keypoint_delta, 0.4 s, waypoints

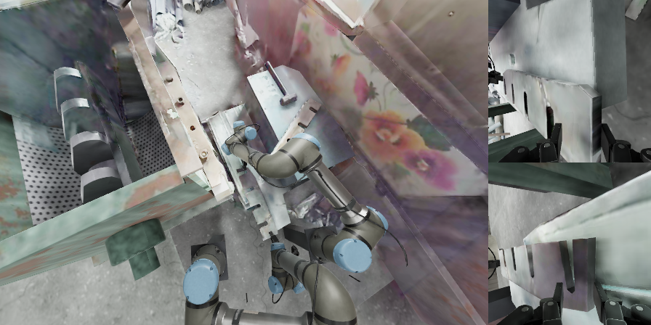R 74 1166 294, 14 64 -76, -13 77 62, 37. L 248 1170 -157, -30 63 72, 23 77 -59, 45. Camera 895, 6 96 27, 100 -6 0

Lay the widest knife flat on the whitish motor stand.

R500500500500503503501496498 L502506500502502499500495504
